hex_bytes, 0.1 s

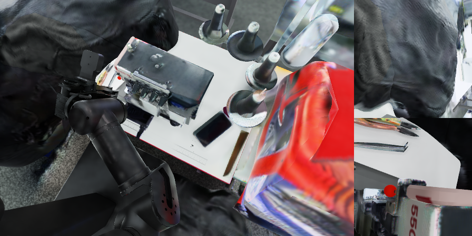R -231 635 292, 19 85 49, 93 0 -36, 21. L -549 476 425, 52 57 63, 76 2 -65, 107. Camera 783, 0 96 29, 100 0 0

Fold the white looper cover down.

7DD90B8077D589883C6C1800800800800800800000
